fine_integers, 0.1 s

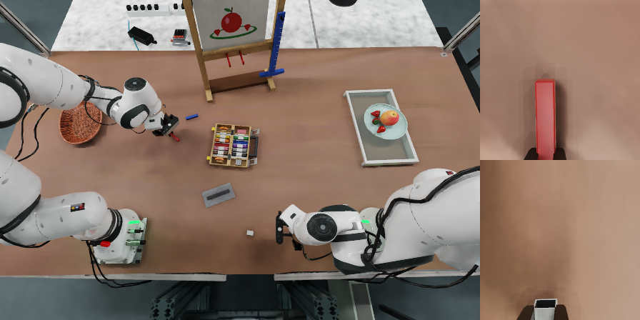R -30 -185 26, 0 0 -100, 100 -5 0, 17. L 443 381 15, 0 0 -100, -78 63 0, 12. Camera -58 18 928, 36 1 -93, 0 -100 -1
-2973,-18499,2602,22696,21695,24,1656,44303,38092,1527,13495,-28318,19,1231

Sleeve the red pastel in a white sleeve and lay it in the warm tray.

-3017,-18702,2828,22693,21698,-9,16,44297,38094,1535,13515,-28318,14,28
